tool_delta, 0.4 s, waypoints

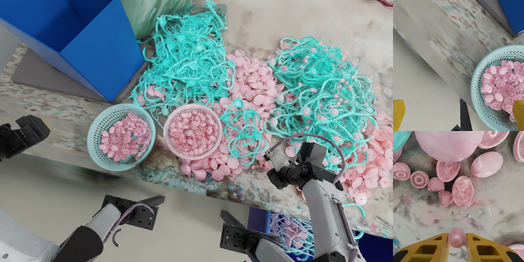R 294 712 42, -5 99 12, 89 0 45, 13. L -434 442 107, -24 89 39, 83 -1 55, 94. Camera 752, 0 96 28, 100 0 0

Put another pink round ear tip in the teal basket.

R510505447496504499495 L500500500
